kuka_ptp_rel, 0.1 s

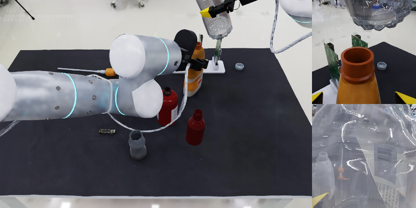R joints 2 -49 24 74 -26 52 -57, 841 -167 326, 39 74 -54, 92 -32 23, 73. L joints -11 -75 10 72 20 98 24, 792 -138 159, 63 -58 -52, -68 -73 0, 74. Camera 116 19 689, 67 -2 -75, -5 -100 -2

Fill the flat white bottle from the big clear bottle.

R: PTP_REL {A1 0.06, A2 -1.71, A3 1.43, A4 -2.12, A5 1.21, A6 -0.29, A7 -0.89}
R: GRIP(31.4)
L: PTP_REL {A1 -0.71, A2 2.69, A3 0.76, A4 3.69, A5 0.60, A6 0.99, A7 -0.91}
L: GRIP(75.1)
